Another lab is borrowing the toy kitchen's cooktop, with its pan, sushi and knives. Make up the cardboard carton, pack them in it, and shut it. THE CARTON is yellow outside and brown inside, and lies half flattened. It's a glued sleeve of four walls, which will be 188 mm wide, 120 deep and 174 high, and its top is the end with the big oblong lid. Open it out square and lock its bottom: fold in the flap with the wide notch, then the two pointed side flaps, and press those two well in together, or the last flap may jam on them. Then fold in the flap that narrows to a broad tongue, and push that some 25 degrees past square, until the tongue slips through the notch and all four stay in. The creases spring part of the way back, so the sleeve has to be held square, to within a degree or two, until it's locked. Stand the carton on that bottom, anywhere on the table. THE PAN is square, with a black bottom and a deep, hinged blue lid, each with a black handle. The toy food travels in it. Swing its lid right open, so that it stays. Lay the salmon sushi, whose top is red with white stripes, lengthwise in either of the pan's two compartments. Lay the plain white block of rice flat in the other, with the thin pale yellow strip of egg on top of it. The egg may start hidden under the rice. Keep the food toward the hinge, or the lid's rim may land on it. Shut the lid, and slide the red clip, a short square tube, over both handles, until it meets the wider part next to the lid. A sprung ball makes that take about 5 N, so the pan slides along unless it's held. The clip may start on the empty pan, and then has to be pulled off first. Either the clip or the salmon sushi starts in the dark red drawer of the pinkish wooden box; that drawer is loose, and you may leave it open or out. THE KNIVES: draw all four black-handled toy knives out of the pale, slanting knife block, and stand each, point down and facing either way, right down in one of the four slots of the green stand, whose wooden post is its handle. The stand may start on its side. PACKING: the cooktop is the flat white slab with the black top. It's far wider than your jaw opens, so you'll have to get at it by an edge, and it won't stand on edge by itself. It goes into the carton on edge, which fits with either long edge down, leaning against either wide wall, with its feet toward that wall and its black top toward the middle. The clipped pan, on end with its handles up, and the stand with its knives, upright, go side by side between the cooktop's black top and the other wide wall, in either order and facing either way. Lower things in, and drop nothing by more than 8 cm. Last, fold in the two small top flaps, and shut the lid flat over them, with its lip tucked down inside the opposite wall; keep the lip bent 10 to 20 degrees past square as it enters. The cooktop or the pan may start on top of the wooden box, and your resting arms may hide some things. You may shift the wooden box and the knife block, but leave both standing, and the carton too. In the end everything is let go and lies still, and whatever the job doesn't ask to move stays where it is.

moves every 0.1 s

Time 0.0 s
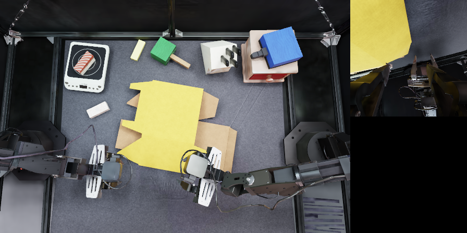C582 R503682236430571509470483406055 L459703232553584484506515599054

R509499505496500497495 L497487493500498502488
R517498511493500495495 L494475486500495504488
R514495513492502497500 L499472485501497501492
R514492514491503498494 L500467484503497499485
R517494512490502497495 L500463482503494499486
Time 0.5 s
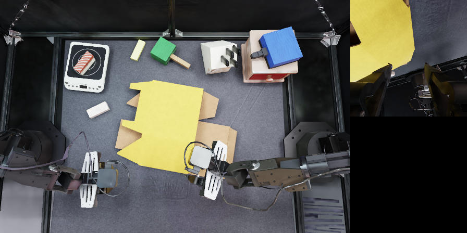C582 R509684239436576503471479407047 L456696227548587489497515599033

R515493512491502498500 L500466483503495498493
R514494512490503498494 L497466482504494497485
R515495511490502497494 L495464480505491496485
R514496511490502497500 L494465479505491496491
R513496512489502497494 L492464477506491494490
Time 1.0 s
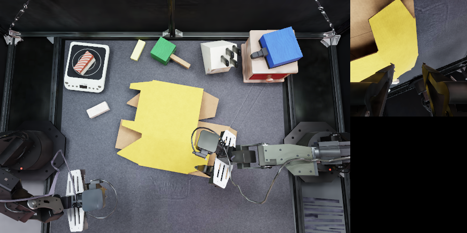C582 R516683244441580493470470409040 L451685219549587500484508598012

R514497512488501497495 L490464477506489492491
R513498512488501498500 L490468478507490492500
R513500513487501499494 L487469477507489491496
R512499514485500500494 L486469478507487490500
R511500512486500499500 L488474480506489491500
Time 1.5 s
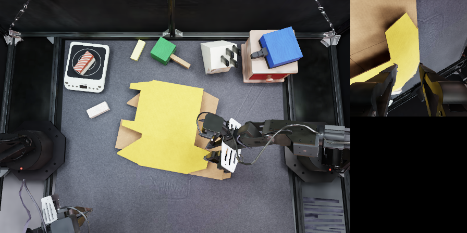C582 R523685249445580478471457415032 L444674209556581518468501595000

R510503513485500501495 L486474480506489490500
R510508512483497502495 L485473480506486488500
R508508512485499502500 L487476481505490490500
R507509514484500504500 L494484490503495494500
R509512511481498505500 L501489497500498497500
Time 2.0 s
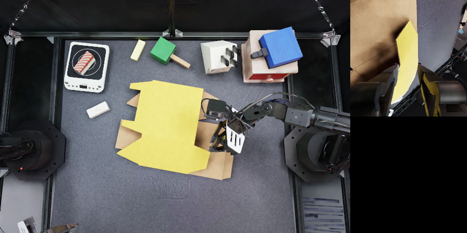C582 R527689254445572458478439424027 L438667203561573531456498590000

R509514513479498507500 L503493500499498498500
R508514514479499509500 L504493500499498498500
R505510510480499511500 L504493499499499497500
R504507507480499512500 L503494499
R498505500487501508500 L503493499
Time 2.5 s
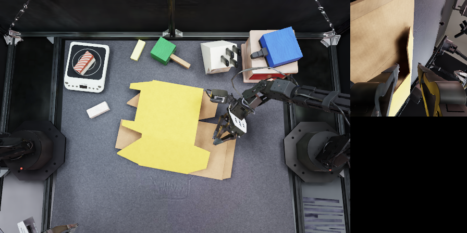C582 R531696258440551439490419443027 L438667203561573531456498590000

R493503497493502505500 L503494500
R491502493497501502500 L504493500
R492501492 L503494500
R492501493 L503493500
R492501495 L503494500
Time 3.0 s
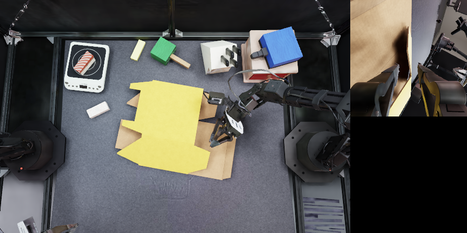C582 R528698256438547437490416447027 L438667203561573532456498590000

R492501495 L502494500
R492501496 L502494500
R494499498 L503494500
R496497500 L503494500
R496496502 L503494500
